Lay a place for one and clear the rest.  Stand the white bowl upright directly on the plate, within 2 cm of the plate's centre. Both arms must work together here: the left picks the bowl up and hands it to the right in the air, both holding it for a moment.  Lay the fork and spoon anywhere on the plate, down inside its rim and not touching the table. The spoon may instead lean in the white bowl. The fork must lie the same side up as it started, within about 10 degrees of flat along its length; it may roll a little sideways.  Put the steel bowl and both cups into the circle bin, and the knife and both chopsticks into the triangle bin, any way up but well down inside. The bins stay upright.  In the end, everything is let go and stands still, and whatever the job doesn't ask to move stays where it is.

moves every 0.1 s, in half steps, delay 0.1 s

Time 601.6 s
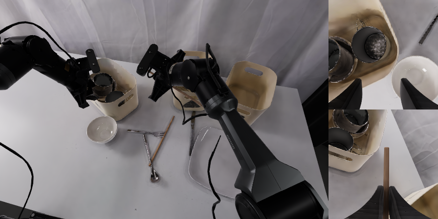C554 R499597360458559569555457571005 L446612347521593530536521409041

R579398617544522531496
R584408618545524534496
R585446614539528542496
R583480608532530548496
R579526592514532552496
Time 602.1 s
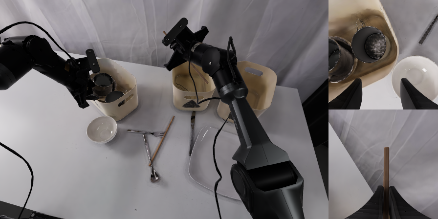C554 R514590385462531587576457549005 L446612347521593530536521409041

R576556579500534553496
R573576555486532553496
R568582537479528550496
R557568522479522540496
R544558514481518531496
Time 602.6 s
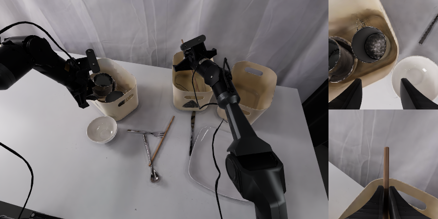C554 R527613397471532590593488534005 L446612347521593530536521409041

R530542507488512519496
R519532504495508512496
R515518503499504504496
R514506505505504503496
R513490503507504503496
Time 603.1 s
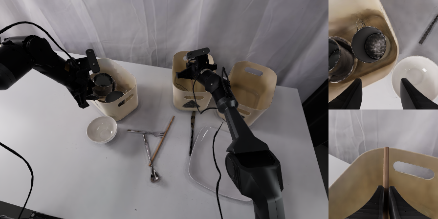C554 R529625397473538588595499530005 L446612347521593530536521409041

R513478503507504503496
R513474503505502503496
R511474504
R511474502
R511472502
R511474502
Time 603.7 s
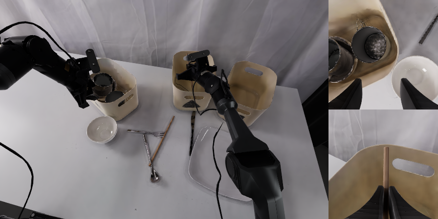C554 R530626397473537589596499529005 L446612347521593530536521409041

R506476501
R500478500
R498480500
R498486499
R498494499
